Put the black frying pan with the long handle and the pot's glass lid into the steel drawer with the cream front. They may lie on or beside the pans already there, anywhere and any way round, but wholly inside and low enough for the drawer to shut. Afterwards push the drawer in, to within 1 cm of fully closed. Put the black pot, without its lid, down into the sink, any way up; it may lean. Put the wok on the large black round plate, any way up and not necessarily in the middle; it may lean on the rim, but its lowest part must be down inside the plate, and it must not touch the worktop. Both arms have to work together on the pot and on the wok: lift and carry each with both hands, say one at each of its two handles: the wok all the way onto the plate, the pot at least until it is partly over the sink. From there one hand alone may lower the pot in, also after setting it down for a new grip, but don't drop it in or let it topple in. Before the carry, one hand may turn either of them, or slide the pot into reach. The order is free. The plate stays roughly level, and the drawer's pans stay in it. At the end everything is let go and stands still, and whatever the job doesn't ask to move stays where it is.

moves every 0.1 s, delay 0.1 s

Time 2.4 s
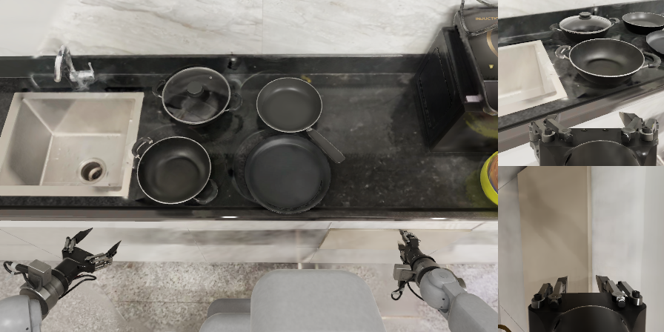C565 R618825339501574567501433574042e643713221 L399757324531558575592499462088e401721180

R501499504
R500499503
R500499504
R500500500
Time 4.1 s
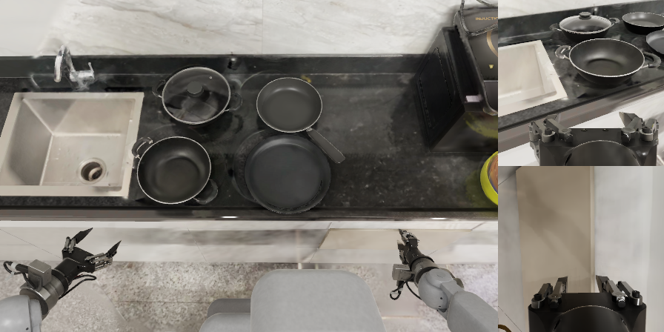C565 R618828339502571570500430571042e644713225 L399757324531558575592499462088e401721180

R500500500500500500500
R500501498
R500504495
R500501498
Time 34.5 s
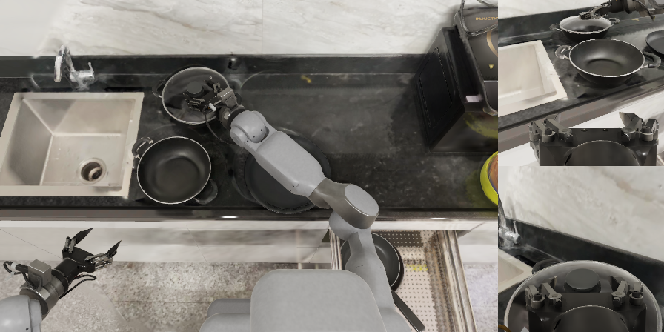C565 R449759445441535573578500563068e559736327 L399757324531558575592499462088e401721180

R500500500501500500460e502495502
R501500501501500499460
R501500500500500499460
R501500500500500500460
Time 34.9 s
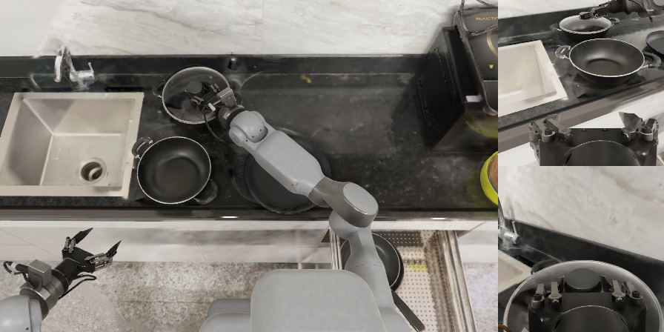C565 R449759445441535573578500563054e558735327 L399757324531558575592499462088e401721180

hold
hold
hold
hold
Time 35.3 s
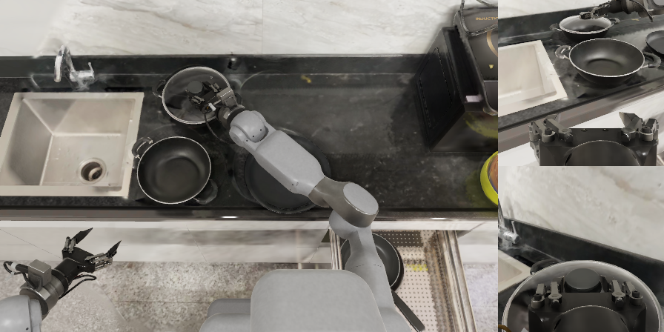C565 R449759446441534573578500563054e560735327 L399757324531558575592499462088e401721180

R501484498
R503468497
R518463483
R530466469
R538482459e562505491
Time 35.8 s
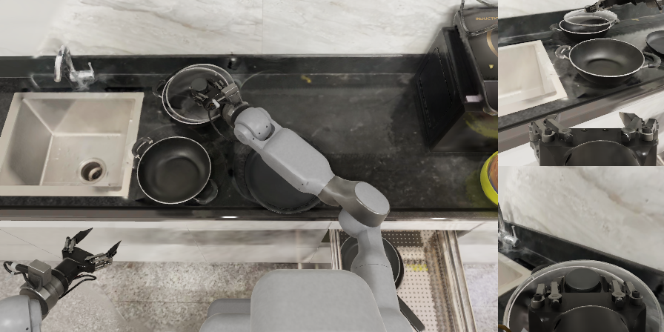C565 R459751440443536574579499561054e571735326 L399757324531558575592499462088e401721180

R536489453e561503486
R536489451
R538491452
R539490453
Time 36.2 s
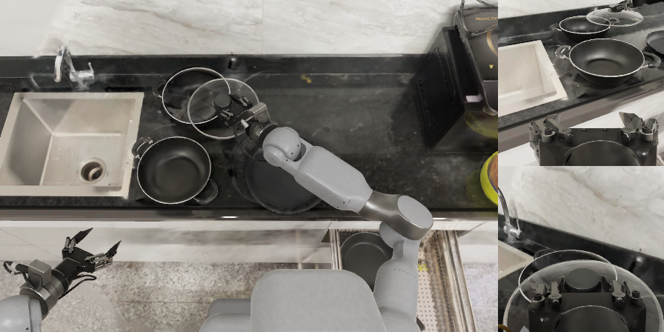C565 R476751421442536573578499562054e595737317 L399757324531558575592499462088e401721180

R540489454
R540489454e551491470
R540490454e550486467
R540490456
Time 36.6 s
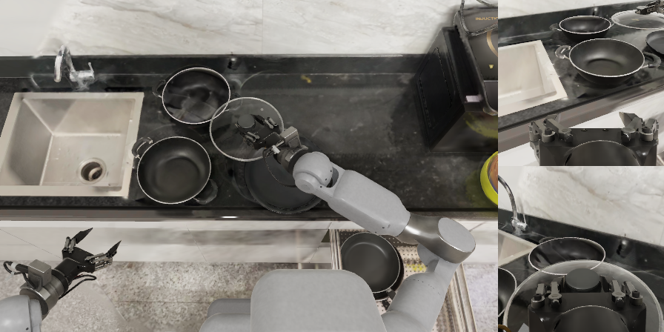C565 R495750403442536573578500562054e616736302 L399757324531558575592499462088e401721180

R540492455
R541490456
R541490456
R541491456
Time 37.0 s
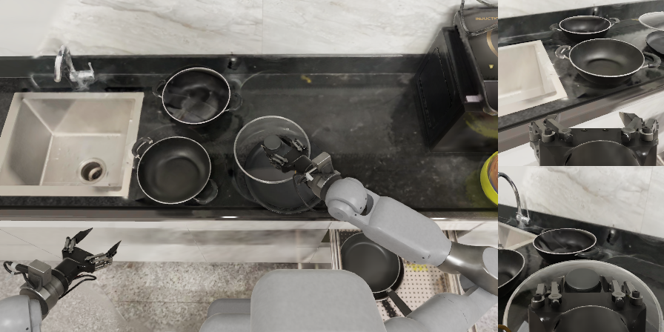C565 R511750387442536573578500562054e632730285 L399757324531558575592499462088e401721180

R541492456
R542493457
R542493457
R542494457
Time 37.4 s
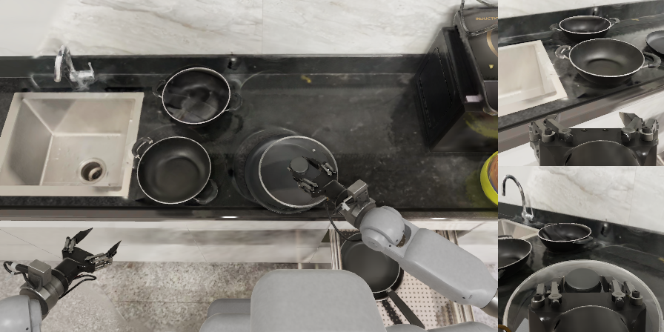C565 R532749367441535573578500563054e644712254 L399757324531558575592499462088e401721180

R542495457
R543498457
R544498459
R544499459e469426447
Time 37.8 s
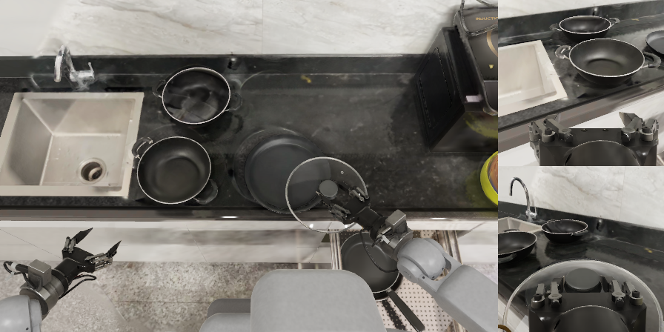C565 R550747348441535573578500563054e640687226 L399757324531558575592499462088e401721180

R544499459e462429456
R544501459
R546500460
R549502462
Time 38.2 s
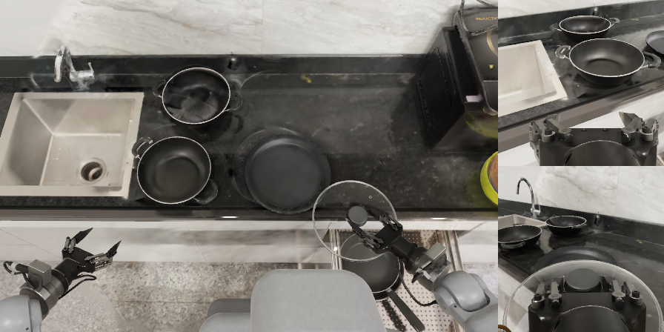C565 R567747329440534572577500564054e626664209 L399757324531558575592499462088e401721180

R550504463
R549512464
R549520465
R544532470e507521487
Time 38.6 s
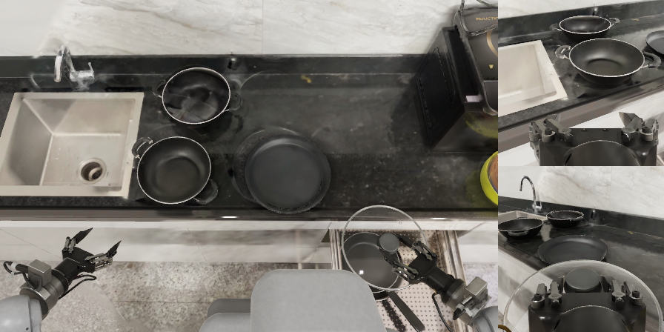C565 R584752312440534572577500564054e619659202 L399757324531558575592499462088e401721180

R540541476e516532489
R528548486
R521555492
R512559499e531544518
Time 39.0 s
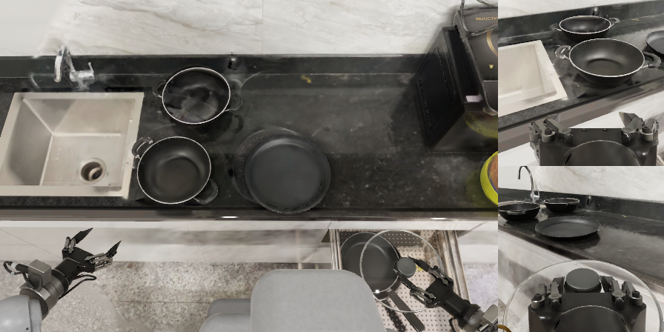C565 R596773304441535573577500563054e626672202 L399757324531558575592499462088e401721180

R507560504e526552512
R503559508
R502559509
R502559509e511561505
